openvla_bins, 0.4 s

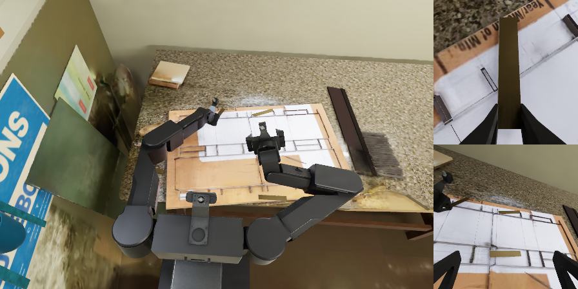R 194 -44 996, 5 -55 83, 96 -19 -19, 99. L -14 -136 1357, 29 8 95, 88 37 -30, 23. Camera 1088, 2 -56 -83

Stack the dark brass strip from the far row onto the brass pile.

128 128 128 128 128 128 253 128 122 120 127 129 128 30
